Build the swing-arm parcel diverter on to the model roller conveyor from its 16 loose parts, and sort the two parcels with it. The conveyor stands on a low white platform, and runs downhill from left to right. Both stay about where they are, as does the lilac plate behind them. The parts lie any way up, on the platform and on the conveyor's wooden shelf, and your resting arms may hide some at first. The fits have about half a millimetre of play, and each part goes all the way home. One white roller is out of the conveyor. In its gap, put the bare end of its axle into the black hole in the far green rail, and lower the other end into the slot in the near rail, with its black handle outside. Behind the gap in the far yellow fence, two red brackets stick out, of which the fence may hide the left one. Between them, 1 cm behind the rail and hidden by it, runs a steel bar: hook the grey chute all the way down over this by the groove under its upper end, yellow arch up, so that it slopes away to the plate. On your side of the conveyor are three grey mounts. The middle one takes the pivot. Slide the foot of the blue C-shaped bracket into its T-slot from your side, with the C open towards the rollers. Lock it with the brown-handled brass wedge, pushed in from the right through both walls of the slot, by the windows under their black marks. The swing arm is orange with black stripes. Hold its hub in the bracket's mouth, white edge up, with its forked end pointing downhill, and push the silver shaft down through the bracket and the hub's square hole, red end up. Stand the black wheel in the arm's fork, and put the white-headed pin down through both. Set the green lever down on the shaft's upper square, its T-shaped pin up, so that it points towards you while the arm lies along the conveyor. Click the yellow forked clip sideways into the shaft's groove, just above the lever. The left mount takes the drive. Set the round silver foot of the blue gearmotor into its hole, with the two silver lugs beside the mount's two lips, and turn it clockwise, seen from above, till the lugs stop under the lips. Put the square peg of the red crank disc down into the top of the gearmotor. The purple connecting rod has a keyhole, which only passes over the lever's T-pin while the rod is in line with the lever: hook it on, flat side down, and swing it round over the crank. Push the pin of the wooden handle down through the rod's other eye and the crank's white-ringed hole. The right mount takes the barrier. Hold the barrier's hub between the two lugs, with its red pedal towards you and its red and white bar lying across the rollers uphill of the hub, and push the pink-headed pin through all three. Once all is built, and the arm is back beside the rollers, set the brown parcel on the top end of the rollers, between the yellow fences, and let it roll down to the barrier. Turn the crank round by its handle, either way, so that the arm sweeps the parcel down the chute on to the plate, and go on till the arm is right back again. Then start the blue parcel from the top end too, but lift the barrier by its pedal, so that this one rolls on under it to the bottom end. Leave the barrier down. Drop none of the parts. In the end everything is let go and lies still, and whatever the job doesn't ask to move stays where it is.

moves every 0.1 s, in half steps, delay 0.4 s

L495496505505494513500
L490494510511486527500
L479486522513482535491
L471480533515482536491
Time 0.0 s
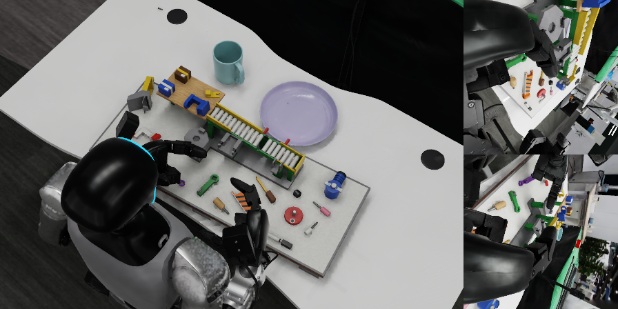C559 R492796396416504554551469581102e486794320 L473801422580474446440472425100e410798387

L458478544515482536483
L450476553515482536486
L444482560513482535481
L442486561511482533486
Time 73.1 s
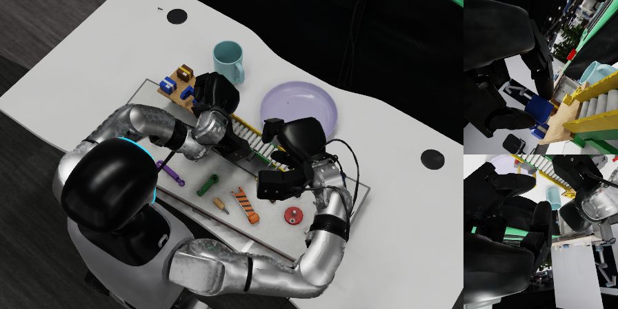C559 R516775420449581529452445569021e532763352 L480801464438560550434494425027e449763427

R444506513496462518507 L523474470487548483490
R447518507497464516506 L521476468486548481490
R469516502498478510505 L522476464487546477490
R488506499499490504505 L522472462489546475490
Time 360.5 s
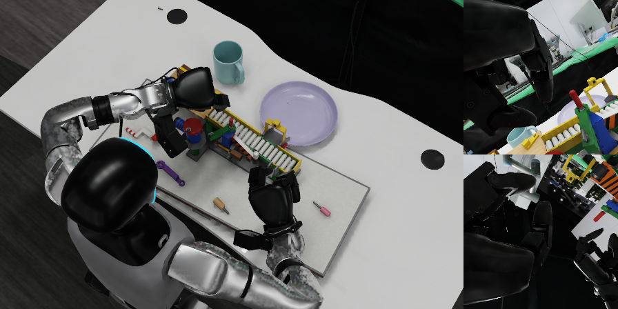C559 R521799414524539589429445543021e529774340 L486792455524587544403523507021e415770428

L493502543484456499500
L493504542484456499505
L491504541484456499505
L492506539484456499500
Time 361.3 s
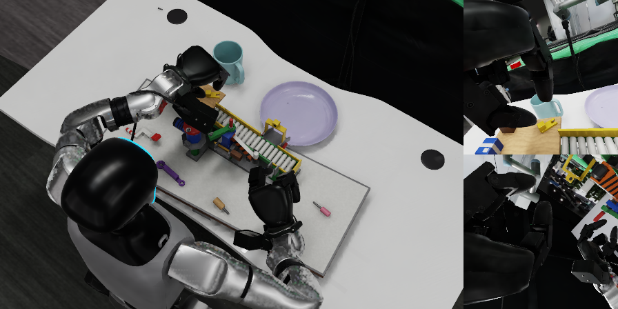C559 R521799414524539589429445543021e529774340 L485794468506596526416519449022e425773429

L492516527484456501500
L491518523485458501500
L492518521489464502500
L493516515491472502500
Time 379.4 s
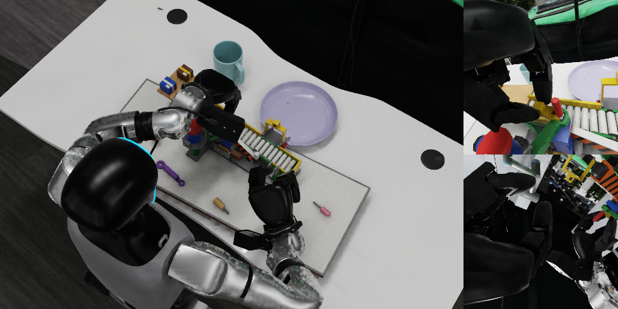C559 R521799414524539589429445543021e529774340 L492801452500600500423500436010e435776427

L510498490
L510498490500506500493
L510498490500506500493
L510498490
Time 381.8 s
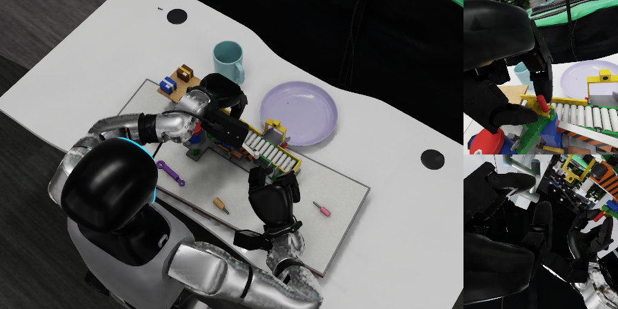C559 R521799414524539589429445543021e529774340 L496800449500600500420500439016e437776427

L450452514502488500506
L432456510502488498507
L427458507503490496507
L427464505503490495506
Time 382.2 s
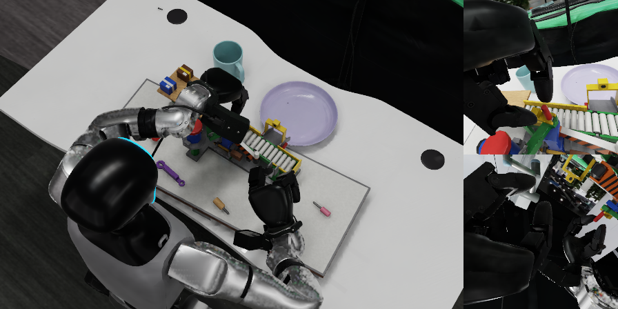C559 R521799414524539589429445543021e529774340 L494793449499600499420499440020e436772428

L424472502503490496508
L420478500503490496507
L416482499503490496507
L447486501501492494506
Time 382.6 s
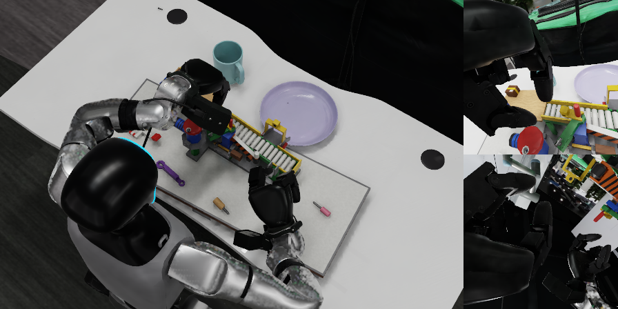C559 R521799414524539589429445543021e529774340 L484788449498600500422498437022e428769430

L449500498501492496507
L438514493501490496507
L422520490502490498506
L439530487505492497507
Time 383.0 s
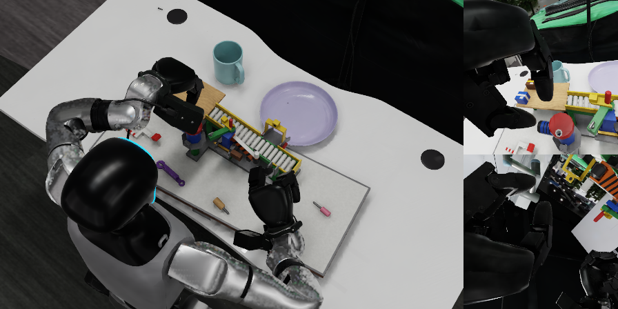C559 R521799414524539589429445543021e529774340 L470785447499600500424499435024e414769428

L454544486507492497507
L460556487507492497507
L467560493509490498508
L477564495509490498507
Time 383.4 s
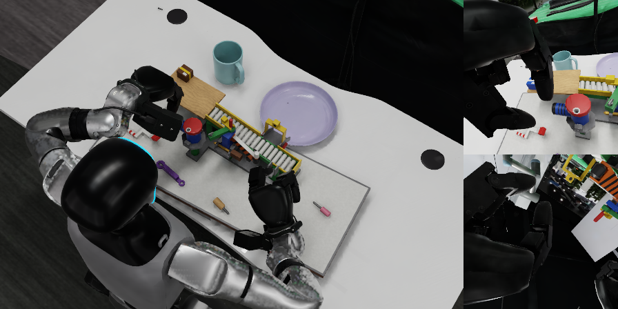C559 R521799414524539589429445543021e529774340 L459790443499600498426498433026e404771422

L483570492508492500506
L482550498505494503506
L485552501505494505506
L489556502505494505506
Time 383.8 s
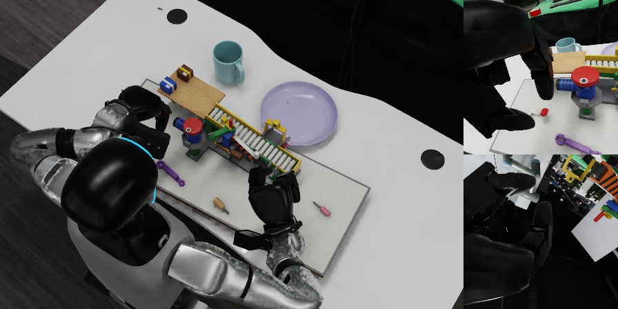C559 R521799414524539589429445543021e529774340 L455801439502600498427500431029e398776415

L488564498503492505506
L488556499505494505505
L485540501505494505505
L487534503503494507505
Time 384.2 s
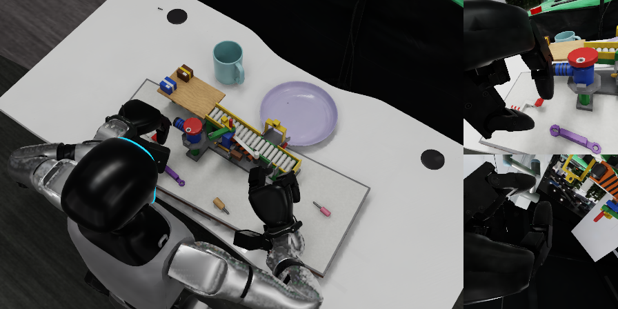C559 R521799414524539589429445543021e529774340 L455811437503600499428501430030e397781410

L487530503503494507505
L487530503503496507505
L487526505503496505505
L487526503503496505505
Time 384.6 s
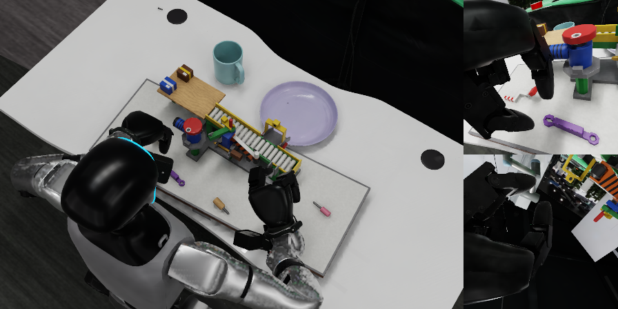C559 R521799414524539589429445543021e529774340 L455817436503600500429502429031e399784407

L485526501501496504505
L486526499501496506500
L486524499499496506500
L485518501499496506500
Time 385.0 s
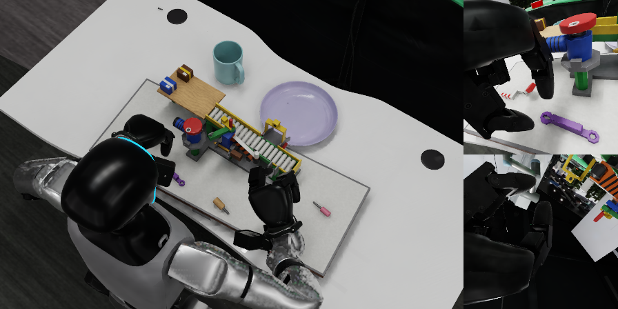C559 R521799414524539589429445543021e529774340 L456821437503600501430502429031e400786406

L485512503501496504500
L485510501
L485508501
L484508501501496504500
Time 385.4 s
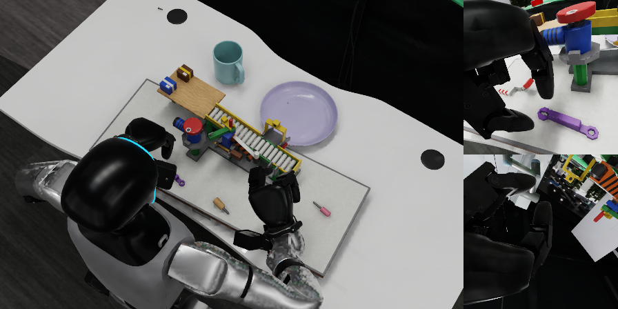C559 R521799414524539589429445543021e529774340 L456823437502600500430502428031e400787406

L484508501501496504500
L487506501
L491504502
L496502501
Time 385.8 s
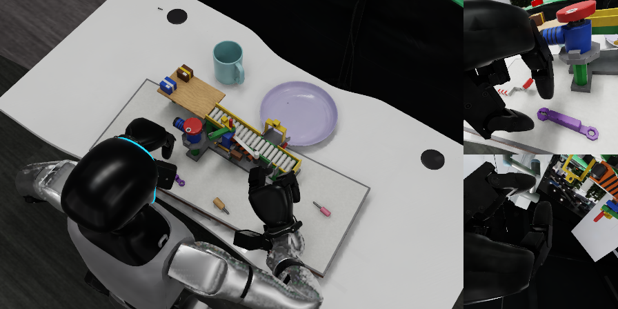C559 R521799414524539589429445543021e529774340 L455824437502600500430502428031e400787405

hold
hold
hold
hold
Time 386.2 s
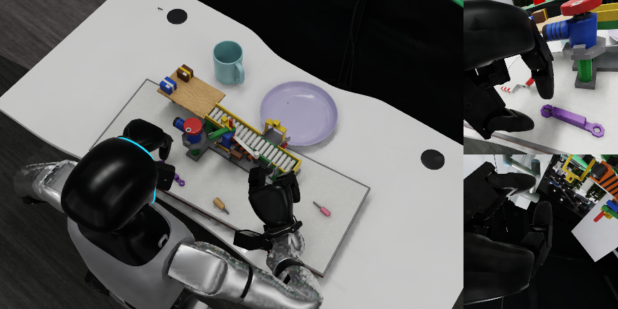C559 R521799414524539589429445543021e529774340 L454825437501600501431501427031e400787405

L506506501493502492500
L514512501487502485500
L518518502480500479494
L520518500478500477494
L516518501480500477492
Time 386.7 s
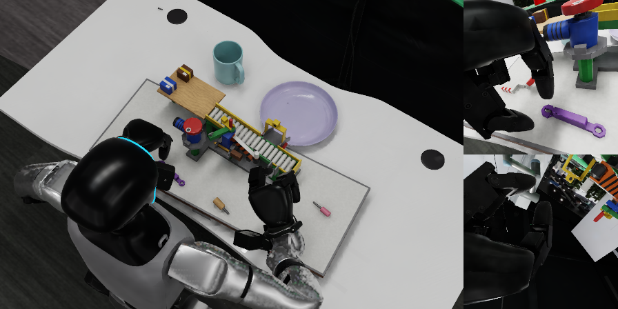C559 R521799414524539589429445543021e529774340 L454825437501600501431501428031e400787405

L516516499482500478493
L512510501487500485495
L511508498492500490500
L509510498495500495500
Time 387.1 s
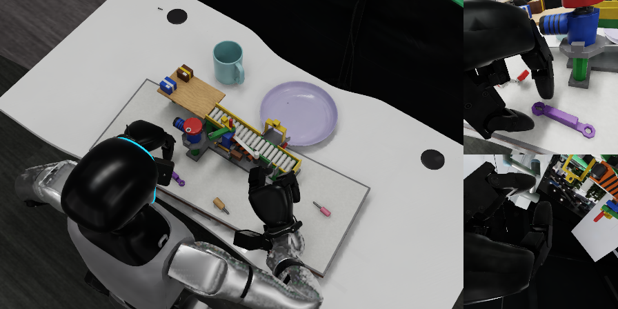C559 R521799414524539589429445543021e529774340 L457828437513599490431501428029e400788404

L511508498
L509508498
L509510496
L509508498499500496492
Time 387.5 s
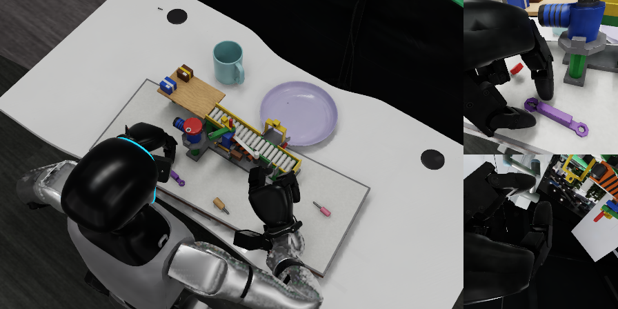C559 R521799414524539589429445543021e529774340 L458830437518597485431502428025e401789403

L508506500499500496492
L506502499498500498479
L507500497498500498482
L507498497498500498491
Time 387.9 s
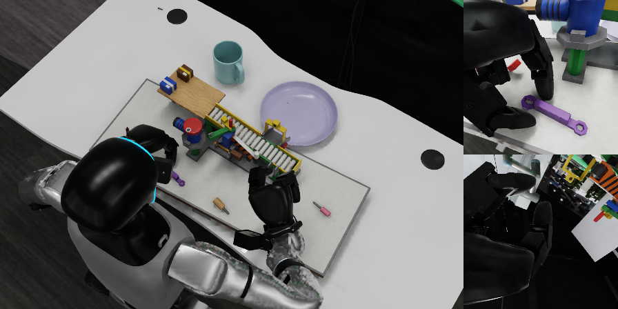C559 R521799414524539589429445543021e529774340 L459832437519597485431502427023e401789403

L506498499498500498495
L506498499498500498495
L504498499498500498495
hold
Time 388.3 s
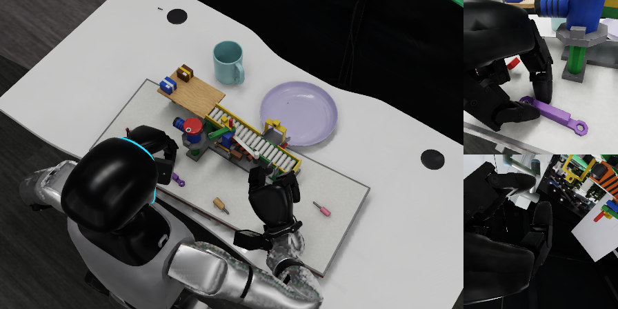C559 R521799414524539589429445543021e529774340 L459833437519597485431502427008e402790403

hold
hold
hold
R500500500499498516500 L499492496
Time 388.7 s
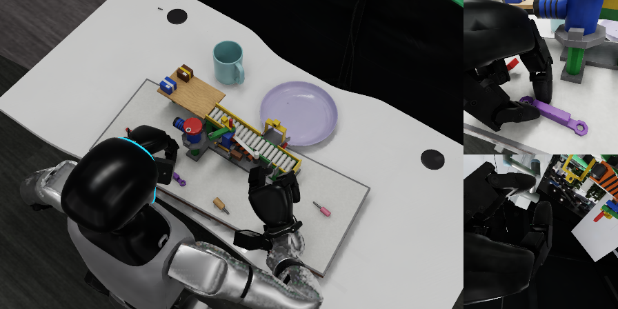C559 R521799414524539589429445543021e529774340 L459833437519597485431502427008e402790403

R498500502497496532500 L499484494
R498498502497494544500 L497468487
R496498499496492546500 L493456486
R496498497496492546500 L495444487500502498495
R496496497496492546500 L500438490501504496495
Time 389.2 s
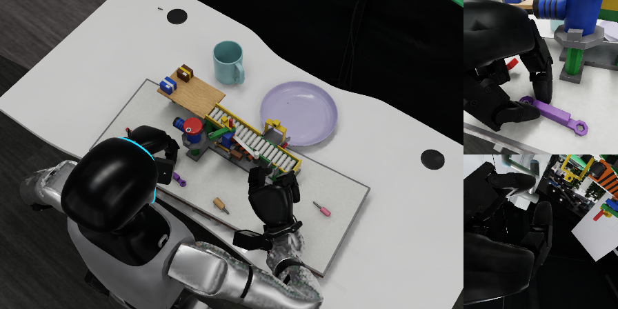C559 R521799414519542589433440543021e529774340 L460832436520597484431502428008e401789403

R496494499497494544504 L508428493501504494495
R494494499497494542500 L514422493499504494495
R496494499499496533500 L511436496
R496494499500496531500 L513438497501502496495
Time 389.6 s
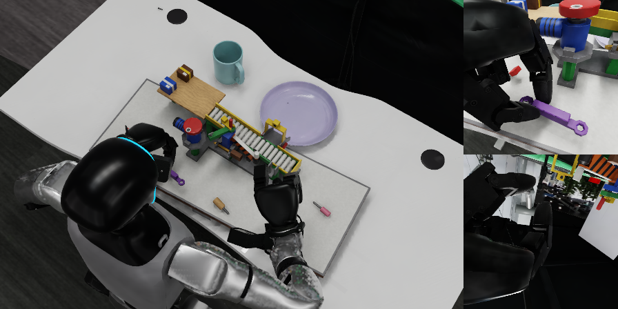C559 R519799414502547588450424541021e529774340 L459823434521596483430503429008e399787403

R494492499499496533500 L516434499
R494492499497496532500e494512491 L516436501500500498495
R494492499497496532500e492512490 L518438502500500498495
R494490501499496533500 L523436499498502498495
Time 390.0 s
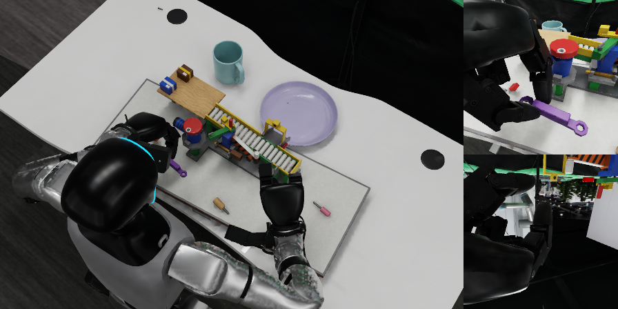C559 R518798414490547588465416541021e529774339 L462811432524595482428505431008e400785407

R493488503500496531500 L524436501501502496495
R492492500499496533500 L530442502499500496495
R492492498497494532500 L538444504497500495495
R492492498497494532500 L538448506497500495495
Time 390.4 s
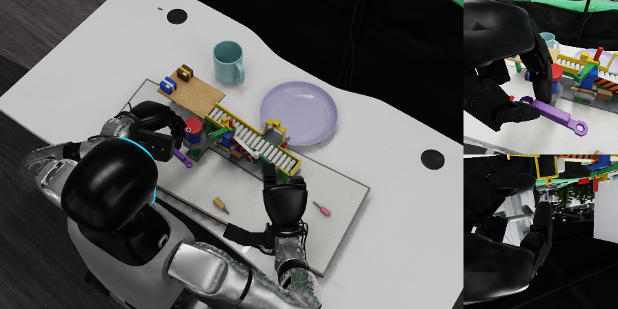C559 R517797414479545587481411542021e528775338 L467798432527595481426507433008e404783414

R490492498497494534505 L546464506497502495495
R490490500498496536505 L560472508497502493495
R490492500500496531500 L551482509497502493495e555506510
R490490500499494535505 L545498511498504491495e539526492
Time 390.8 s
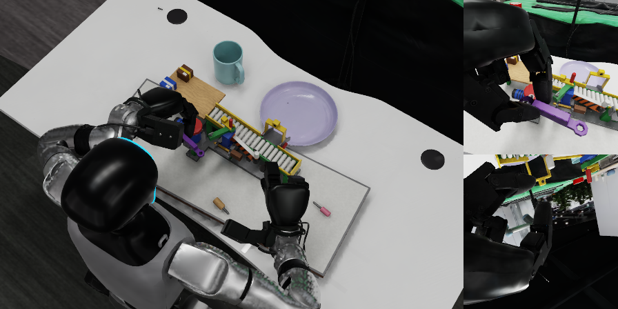C559 R515796413468541585496410542021e528776338 L475786432530593480424510436008e413779423

R486488499498494540505 L546506516501506486495
R486486499496492546506 L531502517502504488495
R484484499498492549506 L513498515503500495495
R482482500498492549506e489516496 L500496510
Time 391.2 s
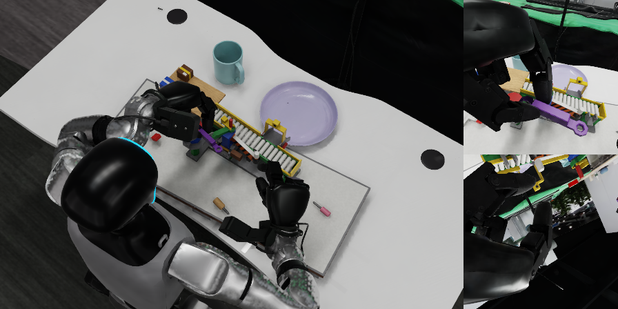C559 R513794413458535584512411543021e527777338 L484783431533591475421512439008e422778426

R480484500498492549506e489518496 L500498508
R481480502500492549506 L500496508
R481480502500490549506 L500496508
R481482502500490549506 L499498506
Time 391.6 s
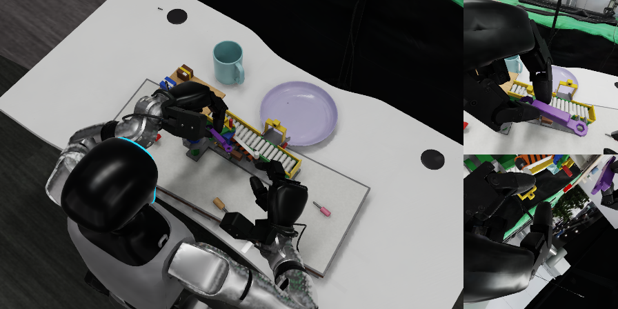C559 R511793413448526581531417546022e527778338 L488784432536589474420515442008e425782424

R481484502498490549506
R479486504498490549506
R479486504498490549505
R476486505498490549505
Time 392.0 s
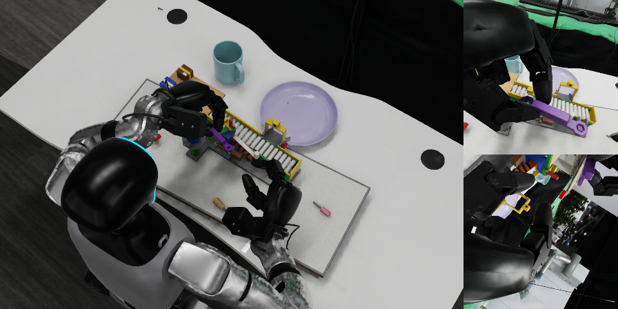C559 R508790413439509578553431549024e525781338 L488784433537589474421516441008e425782424

R478486506498490549505
R478488508498492547505
R480490508498492540500
R482490506499492533500
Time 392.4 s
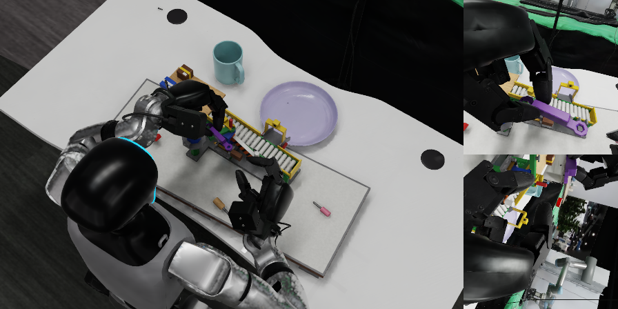C559 R505788414435492576568449553025e523783339 L488784433537589475421516441008e425782424

R484492507498492528500
R484490509500492529500
R484488509500492531500
R484490507501494523500
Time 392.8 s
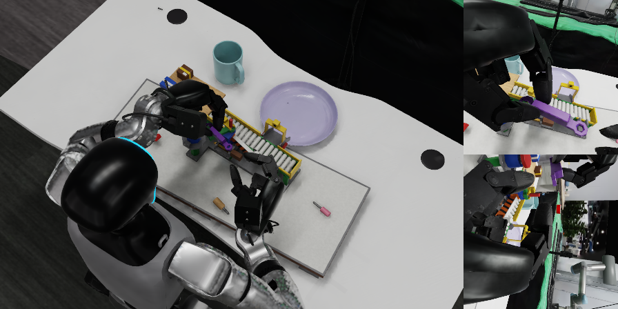C559 R503787416437477574577469556026e522785340 L488784433537589475421516441008e425782424

R489492502501496513500
R490494500
R492496498
R492496498
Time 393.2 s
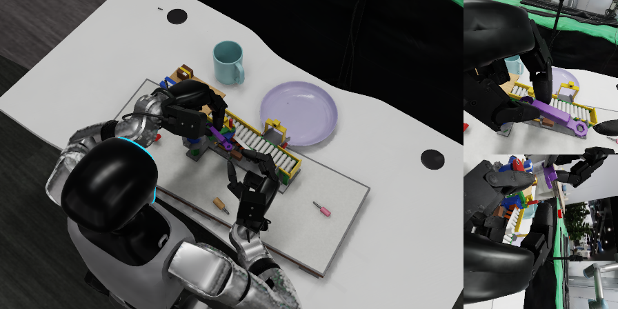C559 R501786418439468573579482558026e521786341 L488784433537589475421516441008e425782424

R492496498
R494496499
hold
hold
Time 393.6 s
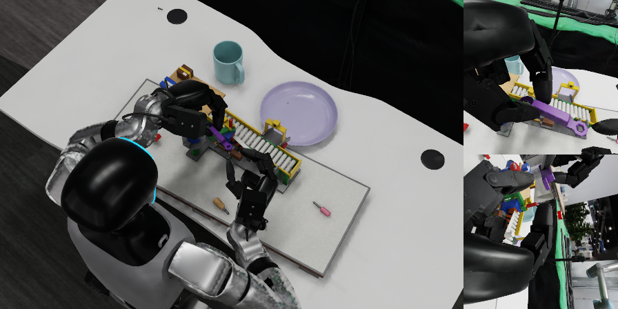C559 R501786418440467573579483558026e520787342 L488784433537589475421516441008e425782424

hold
R492494507496498501500
R487490514491498504500
R489494514489500506500
R491498512491502504500
R491500512494502501500
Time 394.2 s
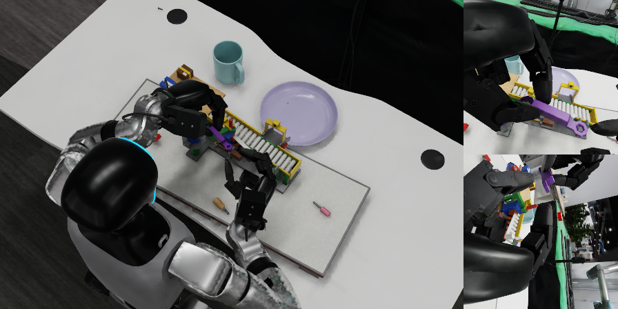C559 R500785418439466571579483560026e521786342 L488784433537589475421516441008e425782424

R493498513
R494498511
R493498513
R494500509
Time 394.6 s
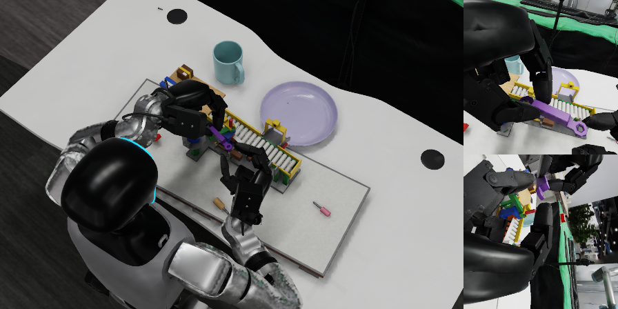C559 R498783420439468572579487560026e521786344 L488784433537589475421516441008e425782424

R499502504498502502493
R502504500498502502493
hold
R502504500
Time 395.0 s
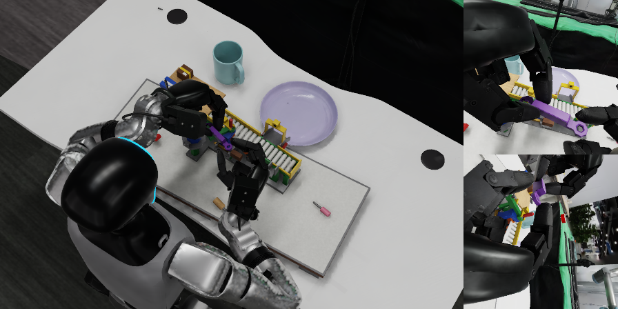C559 R496782422439468572578488561026e521786346 L488784433537589475421516441008e425782424

R502504500
hold
hold
R502502500498500500479
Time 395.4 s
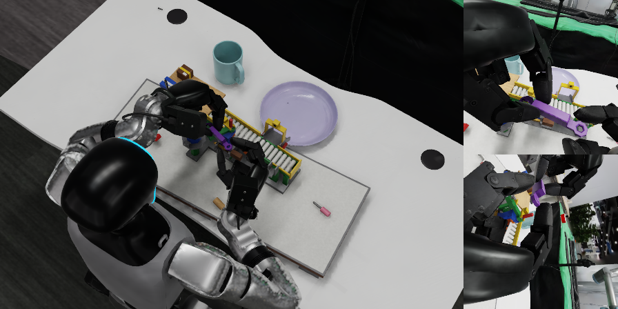C559 R496782422439468573579488560023e521787346 L488784433537589475421516441008e425782424

R502502500500500500479
R500500500500500498488
R502500500500500498491
R500500500500500498491
R500500500500500498491
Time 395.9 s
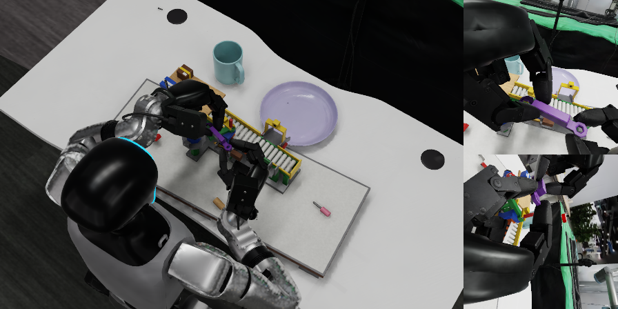C559 R496782422440468573579489560013e521787346 L488784433537590475421516441008e425782424

hold
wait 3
L500500500500500500520
L500500500500500500520
L500500500500500500513
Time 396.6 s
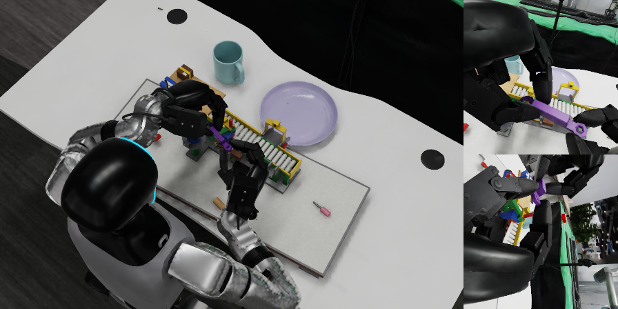C559 R496783422439469573579488560013e521787346 L488784433537590475421516441008e425782424

L500500498500500500510
L500500498500500500508
L500500498500500500506
L500500498500502500505
L500500498500502500505
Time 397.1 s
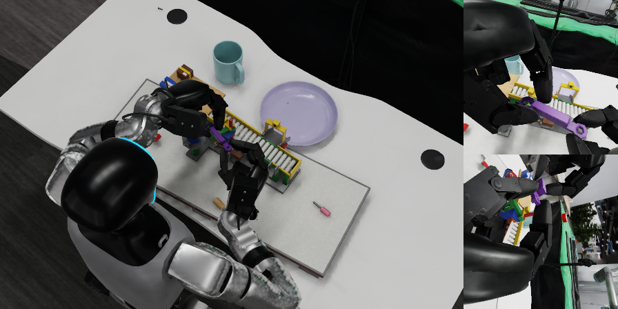C559 R496783422439469573579488560013e521787346 L488784433537589475421516441015e425782424

L500500498500502500505
L495496503500500500505
L490492508500500500505
L482482519498500502505
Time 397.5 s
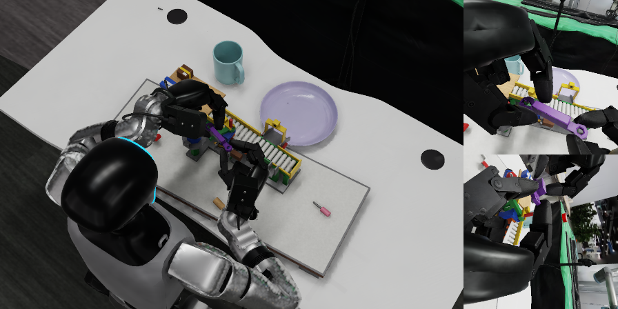C559 R496783422439469573579488560013e521787346 L488784433537589475421516440017e425782424

L474474525498500502505
L481482521498500500505
L492490509498502500505
L498498502498502500505
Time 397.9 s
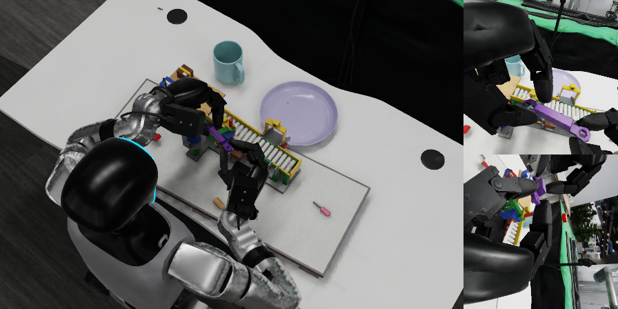C559 R496783422439469573579488560013e521787346 L487782435537590476421517441018e424781424

L498502500498500502505
hold
hold
hold
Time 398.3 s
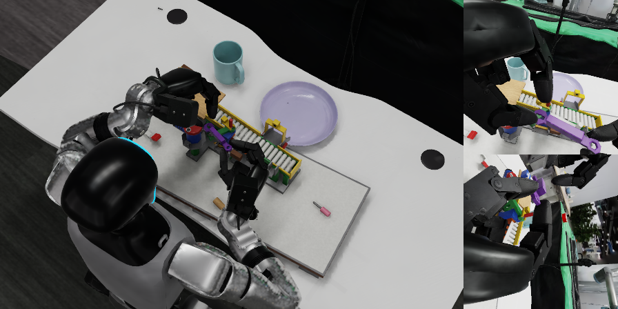C559 R496783422439469573579488560012e521787346 L484779437537590476421517441018e422779425

hold
R500500500503504486491 L502496498496512511505
R498500502505510475491 L506490499495522522505
R496502501508512463491 L512482501494528527506
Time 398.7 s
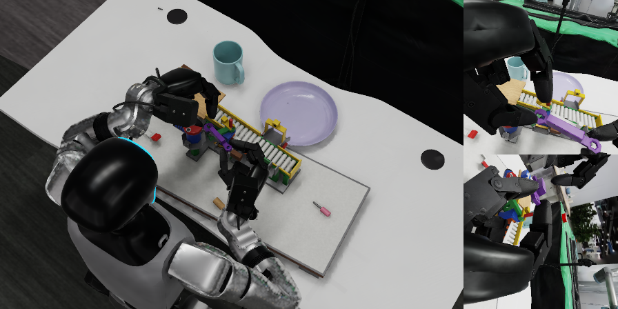C559 R496783422439469573579488560012e521787346 L484779437537590476421516440018e422778426

R496506501506512460491 L515478499491528531506
R494506501507512458491 L518476500491528533507
R493506503506514460491 L520478500491528533507
R491506502506514460491 L525484499489528532507
R491506502504514460491 L527488498489530530507
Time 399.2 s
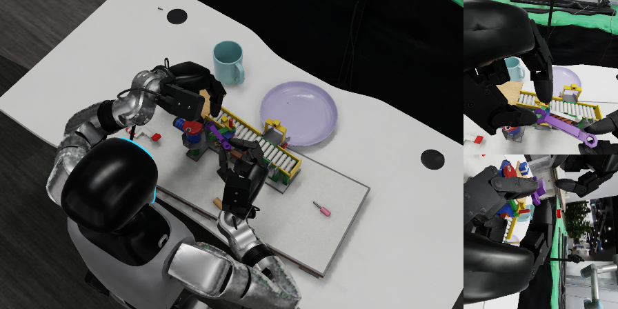C559 R496782422439476575579471555012e521787347 L486775437520593470412504453019e426771429

R494506501505514458491 L527496498491530531508
R492506500506514460491 L525500499491530531507
R492504500506514460491 L523508499491528531508
R494504501506514460491 L519514498491528531507
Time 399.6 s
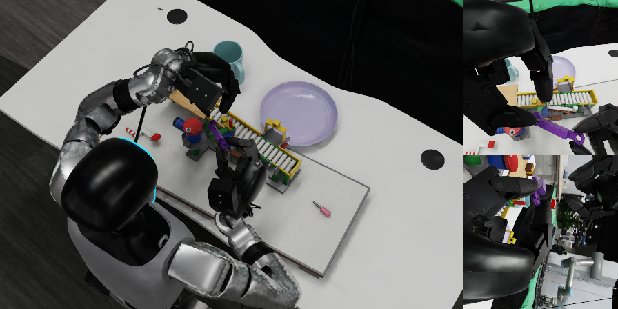C559 R494782423440487579573450547012e521786348 L491771437496593464406484470021e435761432

R496504501506512460491e491510494 L511524496491528531507
R496504501506512462491e488514491 L505526495492528527506
R500502500506510473491 L501520496494520519506
R502500500503506484491 L499514496497514514505
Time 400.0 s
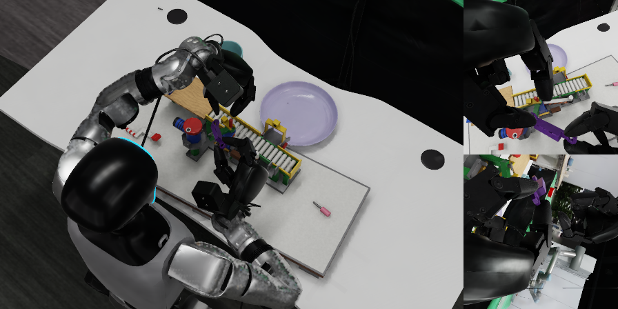C559 R493782423445497584563432538012e521786349 L495772436472589464407466488024e444755431

L497510495498512510505
R502504500 L495510493498512510505
R502504500 L496508491498512510505
R502504500e488512489 L498508491498512508505
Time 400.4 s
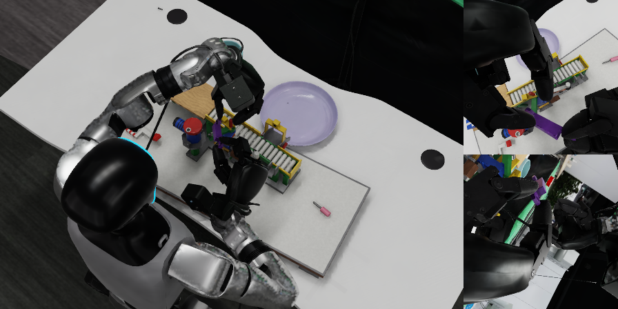C559 R493782423449503586551421533012e520788349 L496776436455582465412453501026e451753428

R502504500e488512489 L498506491496512507505
L499502494497508504505
L501496496498504502505
L503494496500502498505
